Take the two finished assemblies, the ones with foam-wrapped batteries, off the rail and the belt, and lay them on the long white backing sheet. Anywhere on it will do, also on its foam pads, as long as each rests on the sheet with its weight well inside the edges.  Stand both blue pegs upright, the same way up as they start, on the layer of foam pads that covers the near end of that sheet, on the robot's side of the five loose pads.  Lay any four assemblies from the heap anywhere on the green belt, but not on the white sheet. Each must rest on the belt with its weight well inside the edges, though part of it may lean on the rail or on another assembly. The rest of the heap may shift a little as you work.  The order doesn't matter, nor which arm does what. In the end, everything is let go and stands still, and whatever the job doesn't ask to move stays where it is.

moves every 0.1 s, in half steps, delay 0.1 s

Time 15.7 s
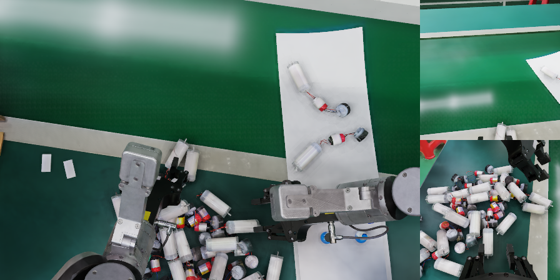C579 R512721265427568492490501599034e618680216 L476715283513564576599500483036e417689176

R415484525505470497500 L387492474502458498500
R424484521505474497500e435486593 L391490475502460500500
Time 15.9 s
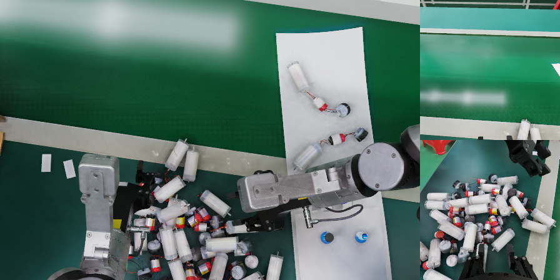C579 R504721267430569484478501598034e611682226 L463714281501563578600500500036e416689169

R443486515502480498500e456476572 L416494479502470500500
R461490516502486498500 L439496486502478500500
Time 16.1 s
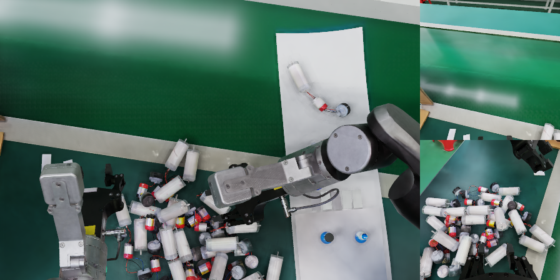C579 R496719269433571478469500595034e604681236 L451712278488562578599500515036e416688164

R479494507500492500500 L469498493500488500500
R490496500 L492500497e509504493
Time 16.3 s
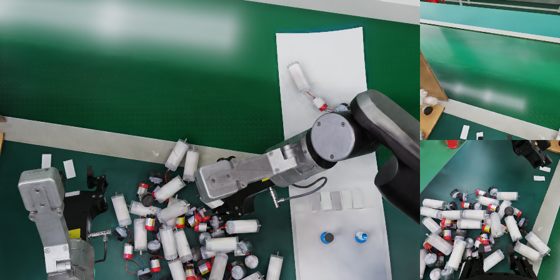C579 R494719270434571476466500594034e601680239 L446712277484562577598500520036e416688162

hold
R498498498
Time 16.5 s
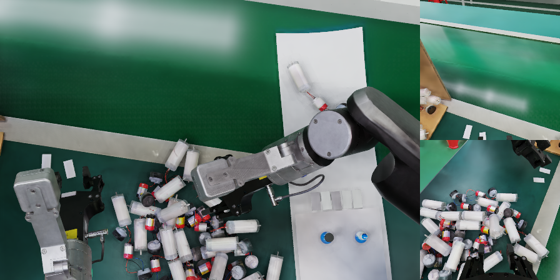C579 R493719270434571476466500594034e601679239 L446712277484562577598500521036e416688162

hold
hold
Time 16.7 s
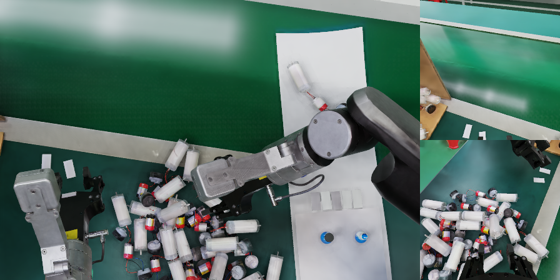C579 R493719270434571475465500594034e601680239 L446712277484562577598500521036e417688161

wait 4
R483510493
R467522489
R460532486500502500500
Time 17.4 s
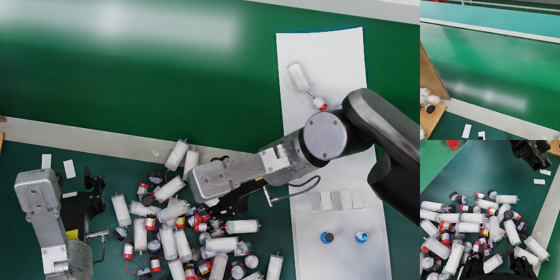C579 R490720269433570476465500594034e598681240 L447712277484562577598500521036e417688161

R460534486e481504507
R468534487e486500510
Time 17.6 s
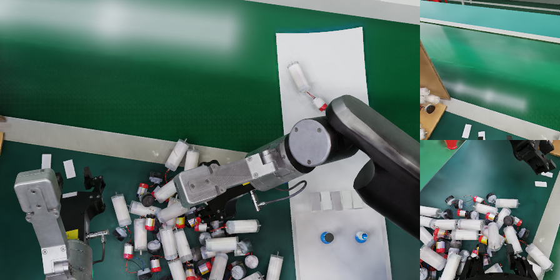C579 R487723268433570476466500594034e597682240 L447712277484562577598500521036e417688161

R479532493
R489524494
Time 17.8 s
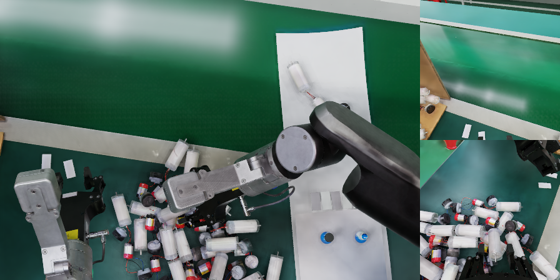C579 R484726267433571476466500594034e595682241 L447712277484562577598500521036e417688161

R496518497
R500510500500502500466
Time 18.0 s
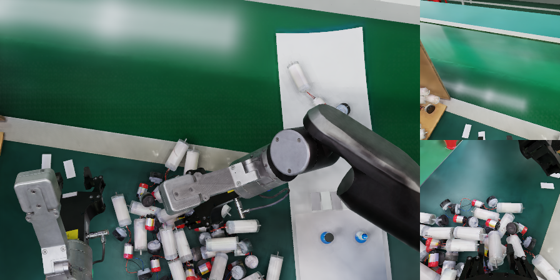C579 R483729267433570476466500594034e594682240 L447712277484562577598500521036e417688161

R500506500500502500466
R500502498500500500479
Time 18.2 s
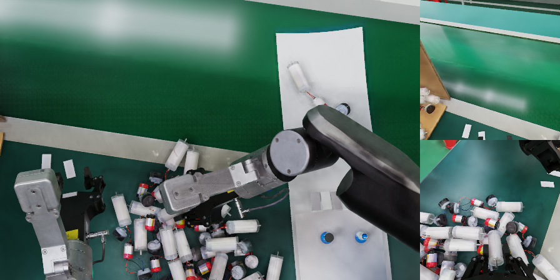C579 R483729267433570476467500594021e594683240 L447712277484562577598500520036e417688161

R500502498500500500481
R500502498500500500481
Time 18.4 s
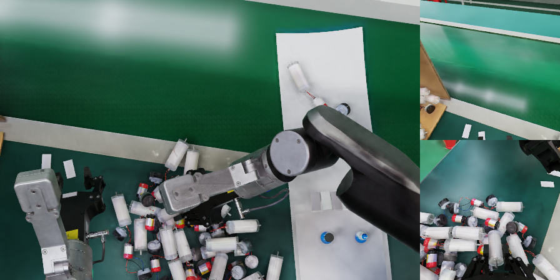C579 R483729267433570476467500594020e594683240 L447712277484562577598500521036e417688161

R500502498500500500481
R500480498
R500460500
